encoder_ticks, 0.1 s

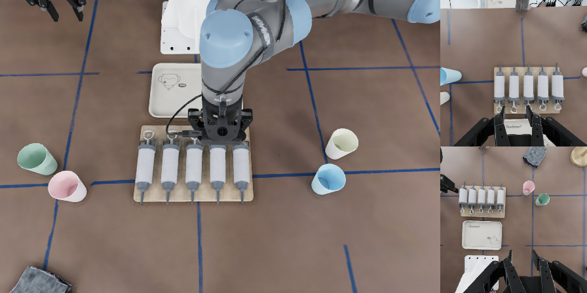R joints 41 -62 143 -134 117 59, 324 -274 351, 0 0 -100, -1 -100 0, 50. L joints -42 -147 -82 -80 -117 -56, 552 51 198, 0 0 -100, -6 -100 0, 52. Camera 861 11 809, -41 6 -91, 6 100 4
2519,1338,3674,522,3374,2714,50,1571,373,1120,1142,712,1411,52

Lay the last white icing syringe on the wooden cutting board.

done
